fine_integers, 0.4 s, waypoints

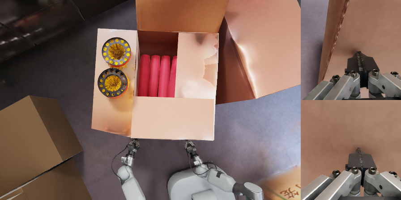R 482 35 407, 95 12 -30, 22 -93 31, 0. L 586 397 482, 73 -47 -49, -32 -87 37, 0. Camera 723 268 1794, 8 -2 -100, -24 -97 0
48154,3522,40655,23730,5551,17816,0,58581,39687,48178,23544,-1617,12021,0

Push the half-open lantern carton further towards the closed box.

47540,3883,40422,23732,5555,17815,0,58246,39966,47993,23555,-1601,12015,0
